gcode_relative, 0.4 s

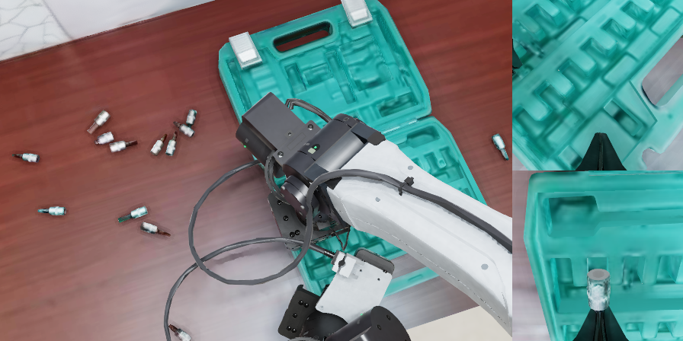R 250 -108 47, -2 -2 -100, 6 -100 2, 3. L 164 -113 41, 48 -44 -76, -68 -74 0, 0. Camera 142 -6 769, 26 -7 -96, -29 -96 -1

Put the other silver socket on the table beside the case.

T1 G91 G1 X0.4 Y0.7 Z4.1 A0.0 B-0.1 C0.0 S0.0
